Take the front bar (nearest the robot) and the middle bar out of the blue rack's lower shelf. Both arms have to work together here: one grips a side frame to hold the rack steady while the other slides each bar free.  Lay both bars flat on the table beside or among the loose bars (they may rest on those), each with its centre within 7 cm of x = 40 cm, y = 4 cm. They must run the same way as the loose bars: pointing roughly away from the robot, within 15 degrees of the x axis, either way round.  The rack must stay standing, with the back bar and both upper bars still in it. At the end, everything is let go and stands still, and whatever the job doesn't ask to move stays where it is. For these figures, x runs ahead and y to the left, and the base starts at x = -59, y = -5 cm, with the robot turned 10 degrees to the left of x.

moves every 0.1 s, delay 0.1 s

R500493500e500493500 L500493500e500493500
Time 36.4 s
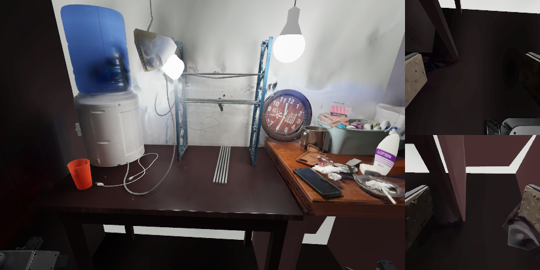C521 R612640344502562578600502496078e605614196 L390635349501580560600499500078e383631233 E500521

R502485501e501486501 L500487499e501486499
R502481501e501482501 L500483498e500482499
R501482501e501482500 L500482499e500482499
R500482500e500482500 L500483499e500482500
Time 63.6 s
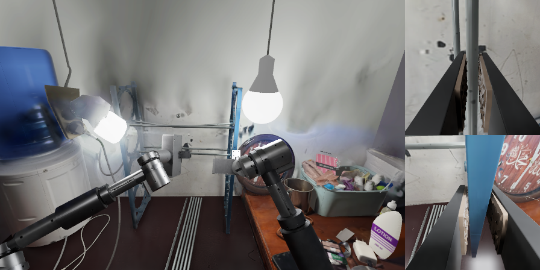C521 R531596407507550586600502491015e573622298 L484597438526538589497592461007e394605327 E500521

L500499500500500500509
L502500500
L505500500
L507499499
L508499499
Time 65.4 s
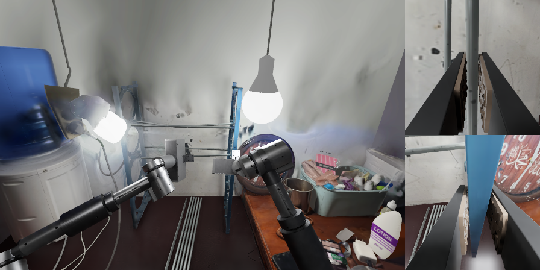C521 R531596407507550586600502491015e573622298 L487600437527536590506592461008e397609324 E500521

L481514495499496493500
L490513494499497495500
L496513494498497497500
L506517492497497501500
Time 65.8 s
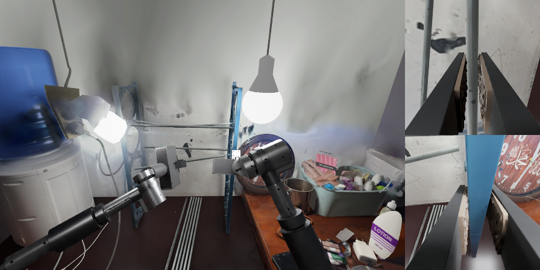C521 R531596407507550586600502491015e573622298 L480606435525535590516590460008e394614318 E500521

L513522491496497505500
L519523489493497504500
L522520488491496502500
L517516486489492499500
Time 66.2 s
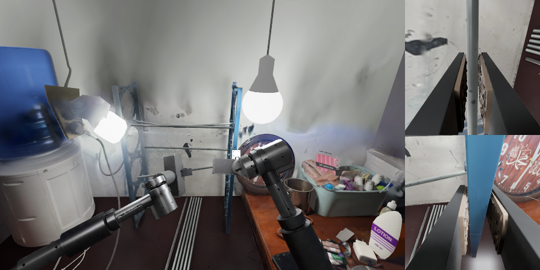C521 R531596407507550586600502491015e573622298 L486615431518543588514588454008e401615318 E500521

L510515485487488497500
L503516481484485495500
L499518477482483493500
L496525478479481492500
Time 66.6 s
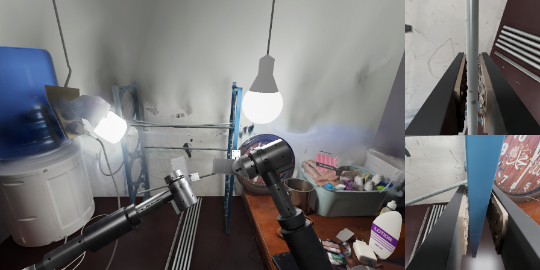C521 R531596407507550586600502491015e573622298 L488623423505561579528575440008e414613319 E500521

L495531481477480492500
L494533485477478491500
L493534487477478490500
L491530489481478488500
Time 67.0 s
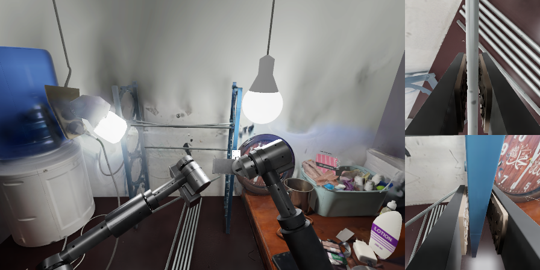C521 R531596407507550586600502491015e573622298 L485635417493582557553551433008e426608321 E500521

L488527492484477487500
L485527494486477487500
L484525495487477486500
L485525496490479488500
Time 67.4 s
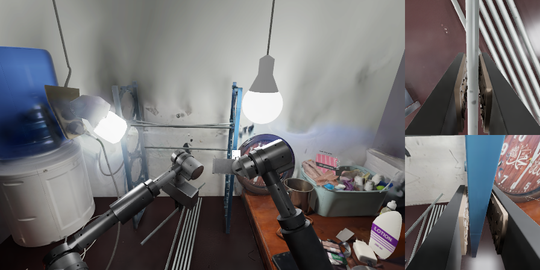C521 R531596407507550586600502491015e573622298 L479650413496596529584519449008e429605323 E500521

L487525497493481490500
L490526497496483493500
L492526497497485495500
L494523498498488497500
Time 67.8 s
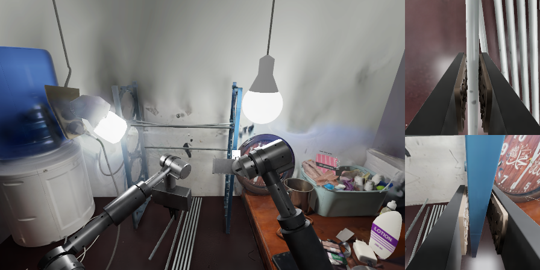C521 R531596407507550586600502491015e573622298 L474659412502598520596504471008e427606323 E500521

L496521499499491498500
L499515499499494499500
L500510499499497500500
L500505500
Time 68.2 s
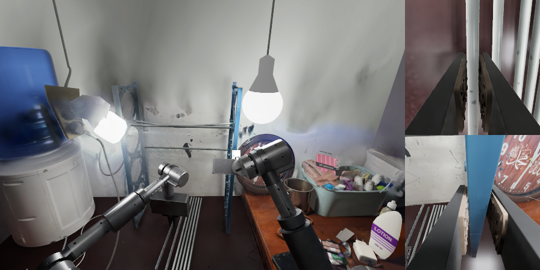C521 R531596407507550586600502491015e573622298 L472668411502598517599501485008e426609321 E500521

hold
hold
hold
L499501501
L498504501
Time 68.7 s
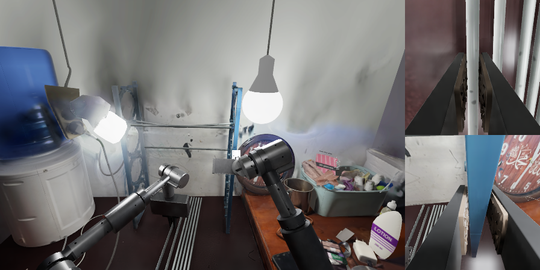C521 R531596407507550586600502491015e573622298 L472669412502598517599501486008e426609321 E500521

L499505500
L500505500
L500504500
L500502499
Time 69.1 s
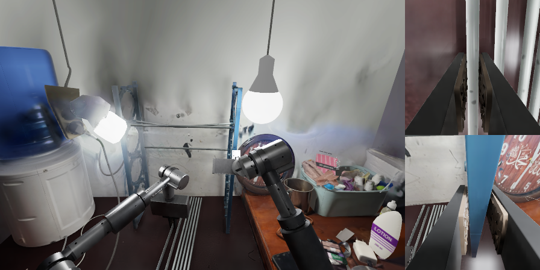C521 R531596407507550586600502491015e573622298 L472671412502598518599500486008e426609321 E500521

L500501500500500500514
L500500500500500500505
hold
hold
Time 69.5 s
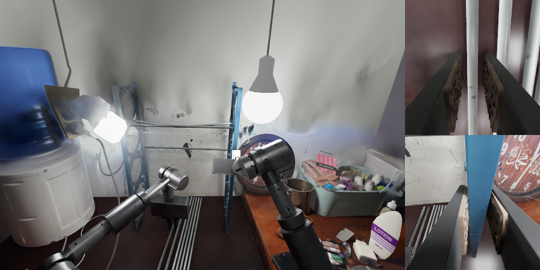C521 R531596407507550586600502491015e573622298 L472672412502598518599500486015e426609321 E500521

hold
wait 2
R500500500500500500509 L500494500
L500488500
R500500500500500500514 L500478498
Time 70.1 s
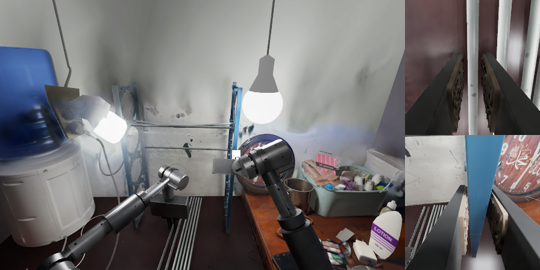C521 R531596407507550586600502491015e573622298 L472670412502598517599501486013e426609321 E500521

L500471496
R500500500500500500493 L499467492500500500505
R500500500500500500492 L499465488500500500505
L499468484500500500515
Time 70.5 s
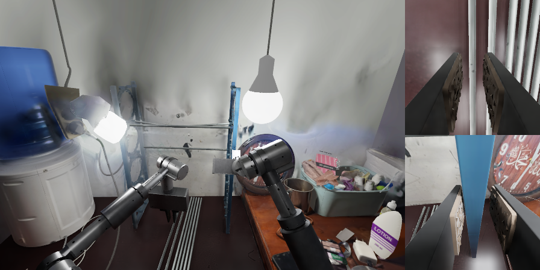C521 R531596407506550586600502491022e573622298 L472660410502598517599501486016e426608321 E500521

L499472482500500499513
L499481483500500500512e494505496
L499487485500500500508e494505497
L498493489500500500506
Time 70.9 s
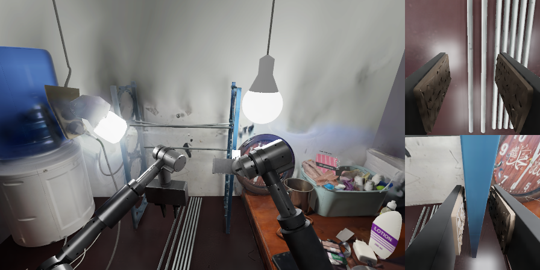C521 R531596407506550587600502491021e573622298 L472647402503598518599500485038e425610320 E500521

L499496494
L500499497
hold
hold
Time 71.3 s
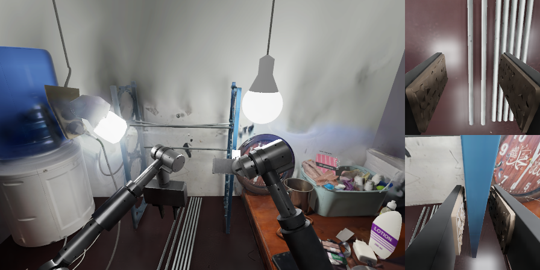C521 R531596407506550587600502491021e573622298 L471646400503598518599500486042e424611319 E500521

hold
hold
R500499499500500500519
R500498498500500500519
R500495493500500500521
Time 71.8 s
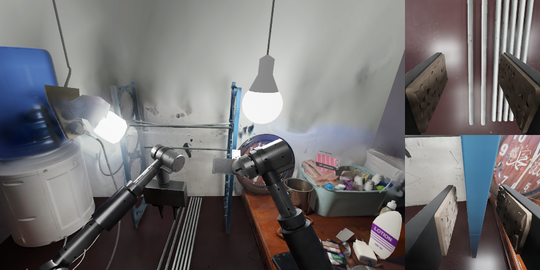C521 R531595407506550587600503491034e573622298 L471646400502598518599500486042e424611319 E500521

R499493488500500500516
R498488480500500500512
R498484474500500500508
R498484472
